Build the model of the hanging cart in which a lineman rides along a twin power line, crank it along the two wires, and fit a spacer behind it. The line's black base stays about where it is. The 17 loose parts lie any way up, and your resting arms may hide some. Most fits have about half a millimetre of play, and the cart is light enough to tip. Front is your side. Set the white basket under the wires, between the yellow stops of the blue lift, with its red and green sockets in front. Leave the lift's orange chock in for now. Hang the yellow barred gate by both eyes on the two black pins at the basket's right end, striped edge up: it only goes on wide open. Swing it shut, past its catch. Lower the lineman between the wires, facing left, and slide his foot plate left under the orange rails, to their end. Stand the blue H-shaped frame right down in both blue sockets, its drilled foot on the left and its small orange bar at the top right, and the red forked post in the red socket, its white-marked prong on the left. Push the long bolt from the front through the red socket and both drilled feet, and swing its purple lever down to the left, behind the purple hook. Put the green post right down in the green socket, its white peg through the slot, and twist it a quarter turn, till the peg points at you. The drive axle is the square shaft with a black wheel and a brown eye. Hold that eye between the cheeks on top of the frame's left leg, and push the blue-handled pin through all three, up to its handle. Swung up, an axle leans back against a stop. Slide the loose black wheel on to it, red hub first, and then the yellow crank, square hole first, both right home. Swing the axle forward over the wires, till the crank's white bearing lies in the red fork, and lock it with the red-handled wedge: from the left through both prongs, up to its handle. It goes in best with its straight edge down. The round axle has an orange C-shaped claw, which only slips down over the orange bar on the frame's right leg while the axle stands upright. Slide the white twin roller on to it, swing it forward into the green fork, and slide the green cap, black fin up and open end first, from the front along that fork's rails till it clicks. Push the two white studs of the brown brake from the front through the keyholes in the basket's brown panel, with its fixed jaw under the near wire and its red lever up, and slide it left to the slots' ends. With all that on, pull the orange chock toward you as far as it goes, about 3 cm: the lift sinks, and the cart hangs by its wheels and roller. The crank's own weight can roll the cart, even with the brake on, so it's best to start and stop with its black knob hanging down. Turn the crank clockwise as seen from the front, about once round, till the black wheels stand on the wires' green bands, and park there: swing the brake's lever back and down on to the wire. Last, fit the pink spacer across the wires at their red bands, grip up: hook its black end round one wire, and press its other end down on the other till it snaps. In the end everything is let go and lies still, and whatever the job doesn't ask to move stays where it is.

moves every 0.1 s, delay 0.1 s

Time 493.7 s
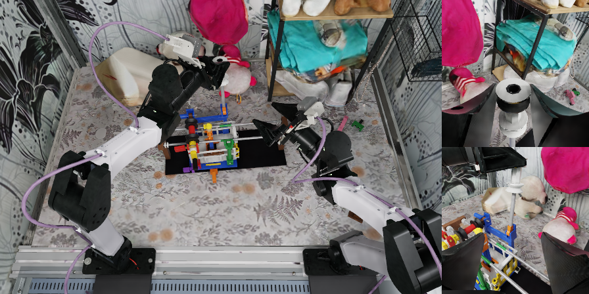C561 R525674372431478569570501571070 L498661406560489579577482439040

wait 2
L500501499501500501509
L500501498
L501504498502500501500
L501505497
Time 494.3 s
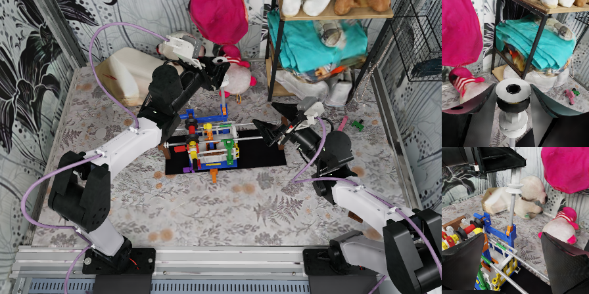C561 R525674372431478569570501571070 L498661406560489579577482439040

L500506497503500501500
L500507497503500501500
L500505497504500501500
L500504498504500501500
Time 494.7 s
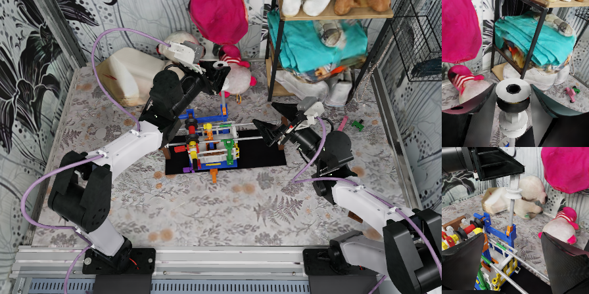C561 R525674372431478569570501571070 L498664404561489579577482438040

L501503497504500501500
L500504498503500501500
L500503498
L500502499
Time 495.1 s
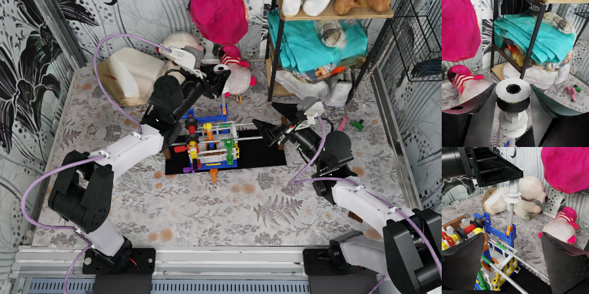C561 R525674372431478569570501571070 L499666403561488578577484438040

hold
hold
hold
hold
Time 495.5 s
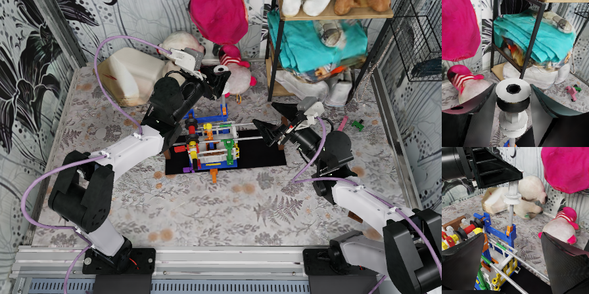C561 R525674372431478569570501571070 L499666403561487578577484438040

hold
hold
hold
L500503500
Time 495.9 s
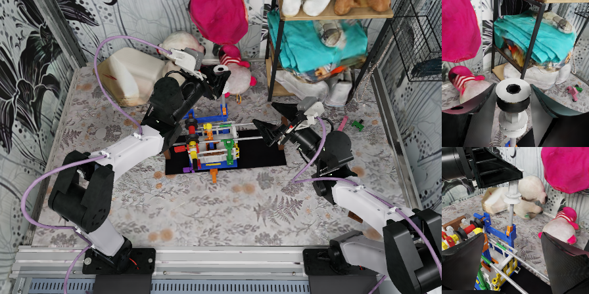C561 R525674372431478569570501571070 L499666403561487578577485438040

L500504500
L500508499501500500500
L501512498
L501514498
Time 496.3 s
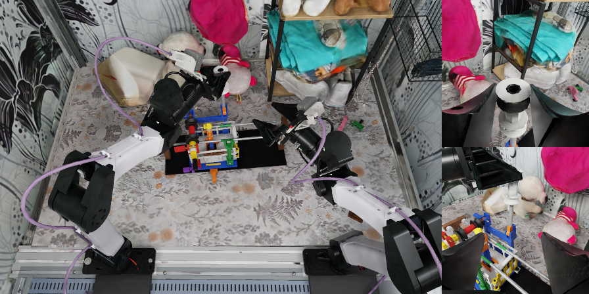C561 R525674372431478569570501571070 L498667403561486578577486438040

L502515499
L501516500
L501518500
L502521500
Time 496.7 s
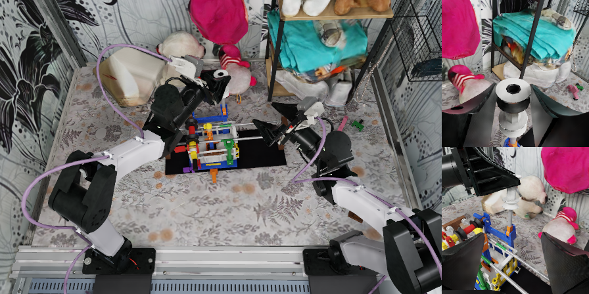C561 R525674372431478569570501571070 L498669401561484578577486437040

L502524501
L503526502
L503529502497500501500
L503533503496500501500
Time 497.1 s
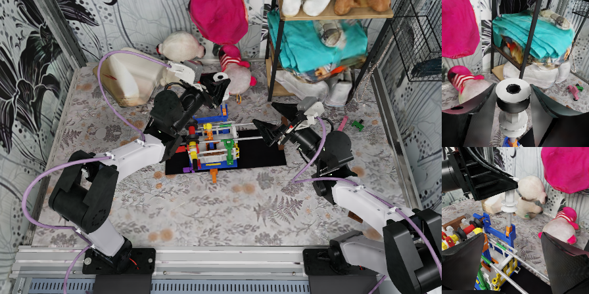C561 R525674372431478569570501571070 L498670400561482577577487437040

L504536503496500502500
L504535504496500502500
L504533503496500502500
L503529503496500502500
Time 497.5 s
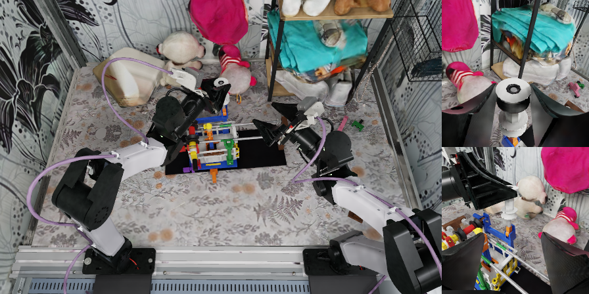C561 R525674372431478569570501571070 L499675399561482577577487437040

L503526503496500502500
L503523504496500502500
L503523504496500502500
L503523505495500502500
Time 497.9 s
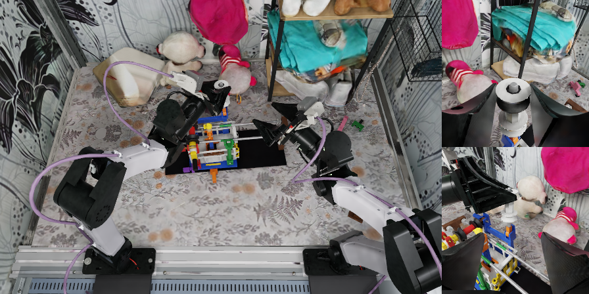C561 R525674372431478569570501571070 L499676399560481578577487437040

L503523505495500502500
L503522505495500502500
L503522505495500502500
L502520504496500502500
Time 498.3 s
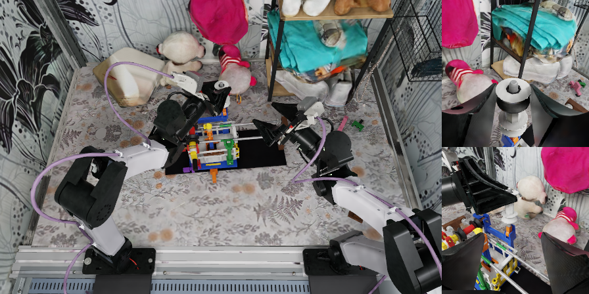C561 R525674372431478569570501571070 L499678399560482578577487437040

L501512502497500501500
L500504500
L500502500
L500502500
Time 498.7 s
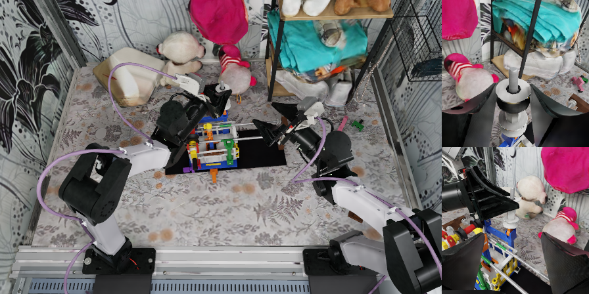C561 R525674372431478569570501571070 L499681400560485578577486438040

L500502500
L500502500
L500502500
L500502500
L500502500
hold
L500502500
L500502500
L500502500499500501531
L500502500499500501531
L500501500500500500523
L500497500
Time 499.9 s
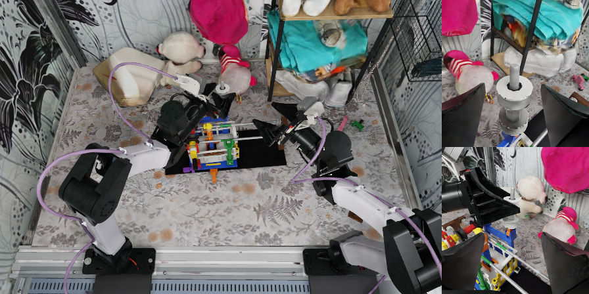C561 R525674372431478569570501571070 L499683400560487579577486438070

L500496500
L500496500
L500496500
L497496497
L494496495
L489498488
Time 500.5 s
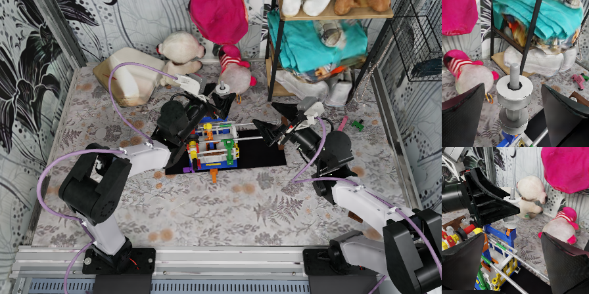C561 R525674372431478569570501571070 L499683399560487579577486438070

L485496482
R502508512493508500500 L481490475504501499500
R505516524486517500500 L479481472506501499500
R499522536479529498500 L472478469507502501500
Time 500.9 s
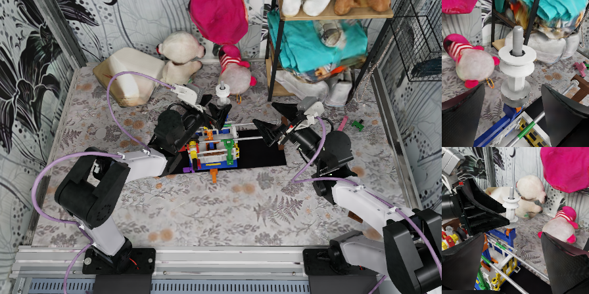C561 R526675373433479571572503569070 L495690394561492579578485439070

R493522543475537496500 L466482467506502504500
R485520536475542492495 L458488462504503507500
R485521529477545488495 L455495457502505509500
R482518515481542485500 L455501453500506510500
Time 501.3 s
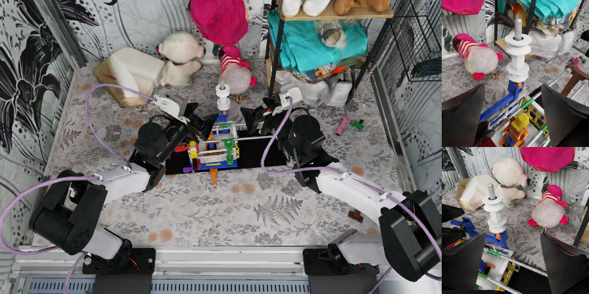C561 R517678383453497588587512547068 L485686383561490578578488438070

R479515505485539482500 L455506452498506511500
R479507503490530485500 L459511452496506511509
R479499504495523489500 L461514453495506510509
R487497507498514494500 L464518452493507509511
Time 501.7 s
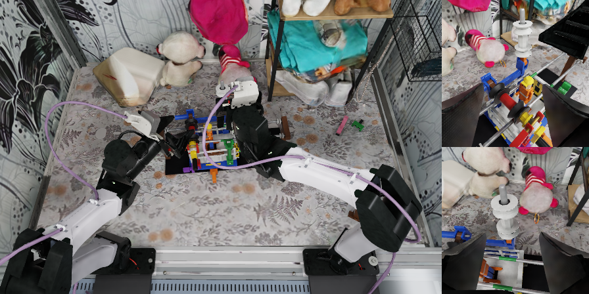C561 R501680385481515597598502519066 L467682367563492577577496436078

R491495508500508497500 L467522451492508509506
R497496504500505499500 L470522451491508508509
R498495501500503500500 L472521450491507506505
R500495499 L477520456491505505505
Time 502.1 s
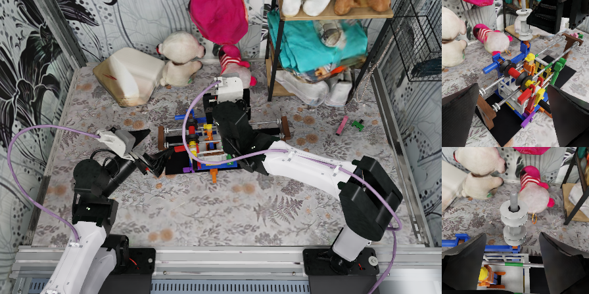C561 R499680388486516598599500514066 L456681356564494577577500436087

R500496499 L482520461491503503500
R500497499 L489516474493501502500
R500496499 L490515485493499501500
R500497499 L495512493495499500500
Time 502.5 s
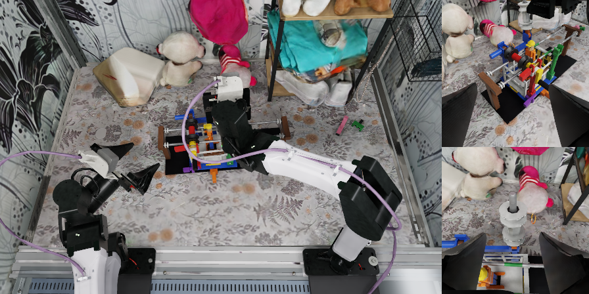C561 R500680388487516598599500513066 L448681346562495578578504438089

R500498499 L498510496495500500500
L500508497496500500500
L500508498496501500500
L500506498
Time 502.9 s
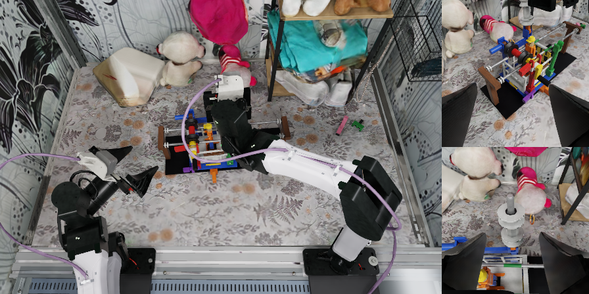C561 R500679388489515598599500511066 L447682345562496579579502438089

L499506499
L499505499
L499503500
hold
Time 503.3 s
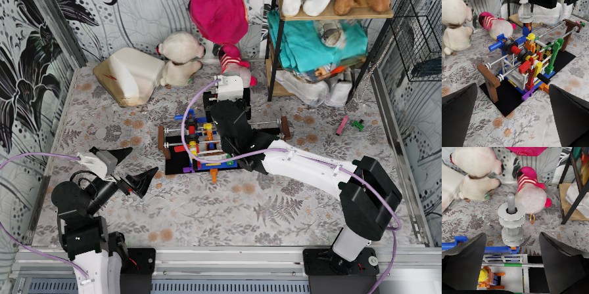C561 R500679388489516598599500511066 L447684345562498579579501438089

hold
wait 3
R499500506
R499501512
R497502520501500500495
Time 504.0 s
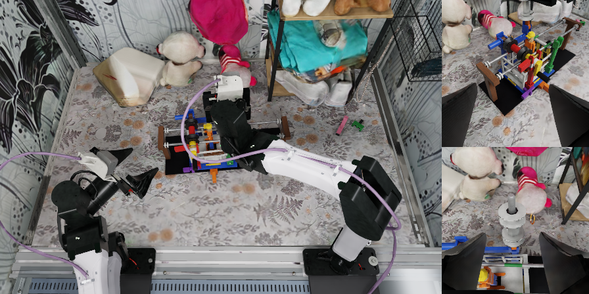C561 R499679388489515598599500511066 L447684345562499578578500438089

R496504525501499499495
R498504529501500499494
R499501529502499500494
R500498522502499500495
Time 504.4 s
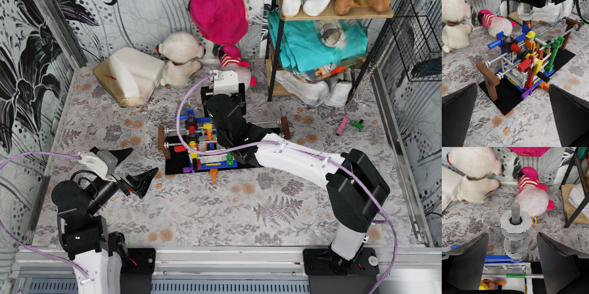C561 R498682394490517598599499510059 L447684345562499578578500438089

R500495516
R500493510
R500493507
R501494505
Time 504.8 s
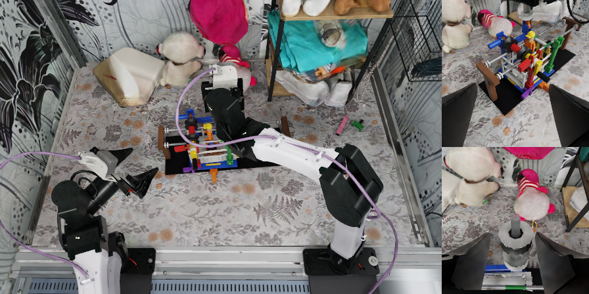C561 R497682398490517598599499510056 L447684345562499578578500438089

R502495505
R502495505502499500495
R502496504502500501495
R501497503501500501494
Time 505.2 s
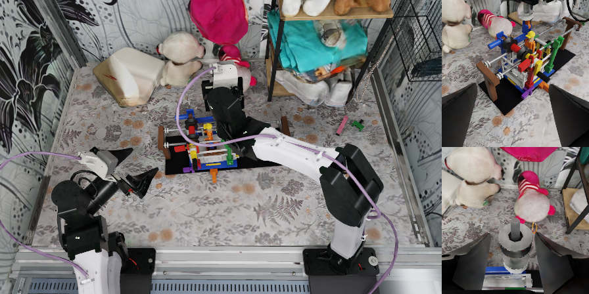C561 R498681399489516598599499511053 L447684345562499578578500438089

R500498501501500500494
R500500500500500500495
R500500500500500500494
R500501500500500500494
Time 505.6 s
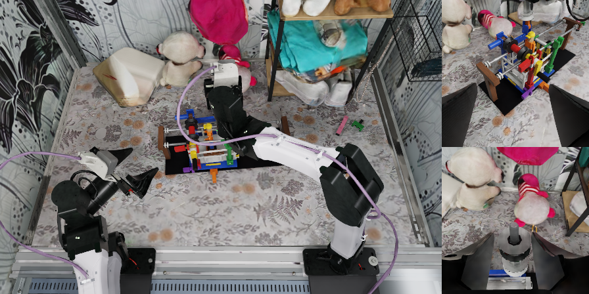C561 R498681399489515598599499511046 L447684345562499578578501438089

R500501500500500500494
R500501500500500500494
R500501500500500500494
R500502500500500500494
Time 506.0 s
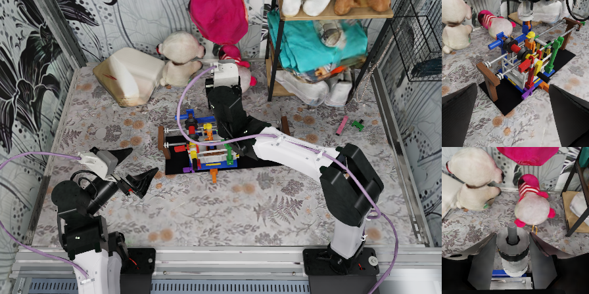C561 R498680400489514598599500511040 L447684345562499578578501438089

R500502500500500500495
R501501499500500500495
R501501499499500500507
hold
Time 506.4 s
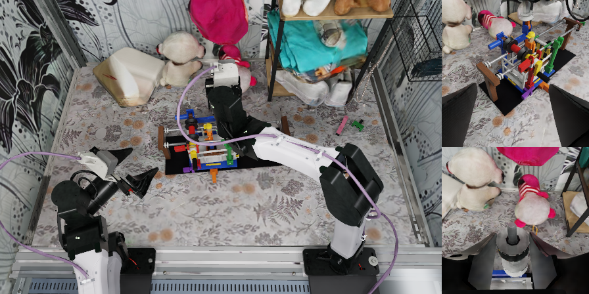C561 R498680400489514598599500511039 L447684345562499578578501438089

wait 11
R501502495498500498500
R501503491497500497500
R502503485496500498500
R502503479496500498500
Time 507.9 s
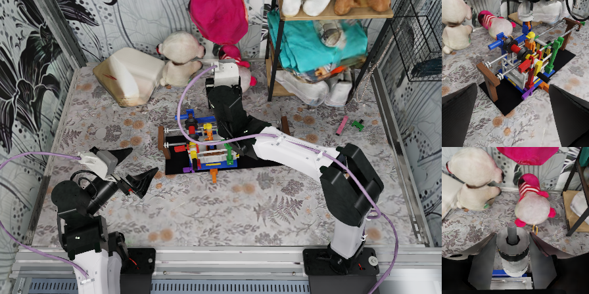C561 R498680399489515598599501511039 L447684345562499578578501438089

R504505475496500497500
R504506472496500497500
R505508471496500498500
R505510472496501498500
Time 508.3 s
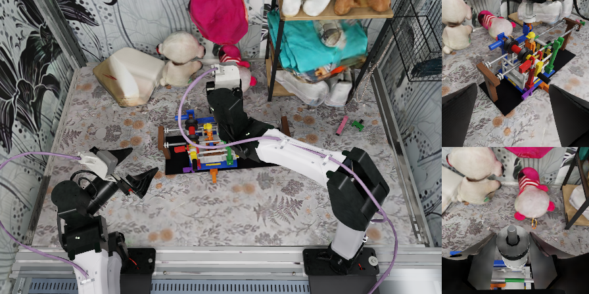C561 R498681395489519598599500511040 L447684345562499578578501438089

R505512473496501499500
R505513474496501499500
R505516474496501499500
R505518475496501498500
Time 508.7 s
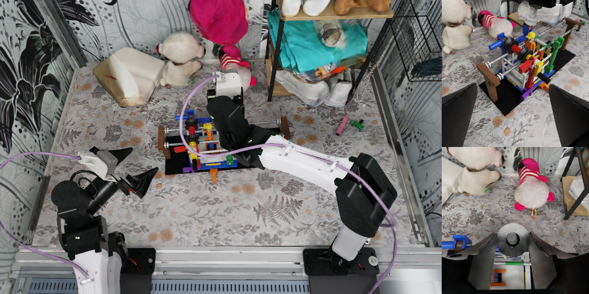C561 R499682389489522597599500512040 L447684345562499578578501438089

R505520476496501498500
R505522477496501498500
R505524478496501498500
R504526478496501498500
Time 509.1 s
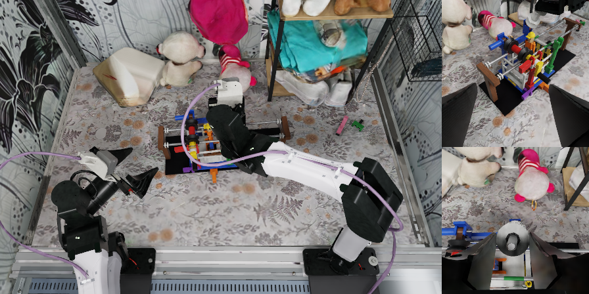C561 R500684383489524596599501511040 L447684345562499578578501438089

R504528480495500497500
R504528481495500497500
R505527484495500498500
R505527485496500498500
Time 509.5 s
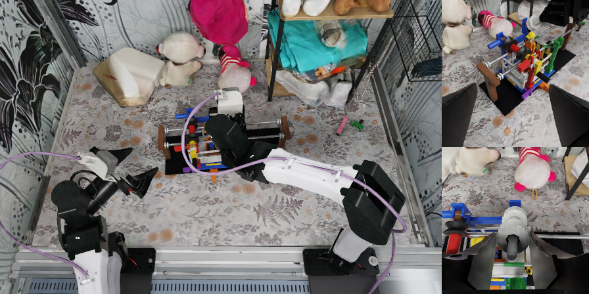C561 R500690379489528595599500511040 L447684345562499578578501438089

R505524488497501498500
R504521490498501498500
R503514493
R503511495
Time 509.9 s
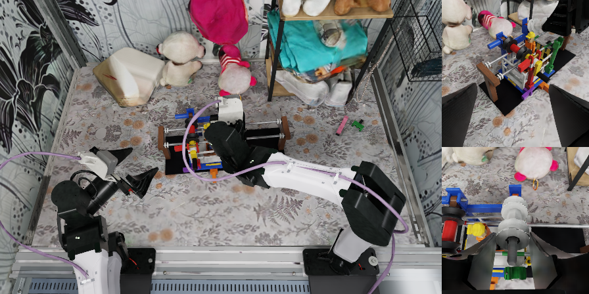C561 R500694376489531594599500512040 L447684345562499578578501438089

R503509496
R504509496
R503508496
R503508496
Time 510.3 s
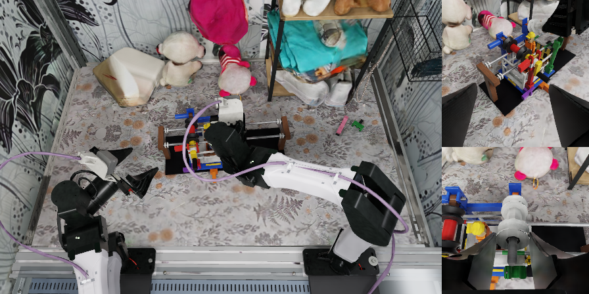C561 R500695376489531594599500512040 L447684345562499578578501438089

R503506498
R503503499
R502500501
R502497501
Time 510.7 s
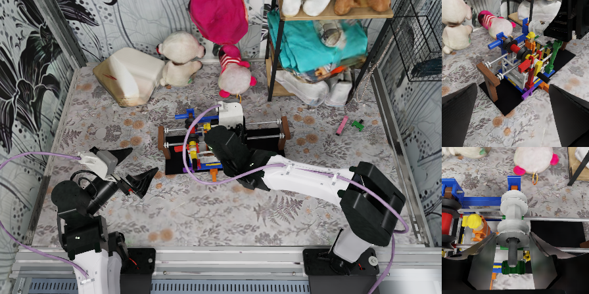C561 R501698374489533594599499512040 L447684345562499578578501438089

R501496502
R501496502
R501497502
R500497501
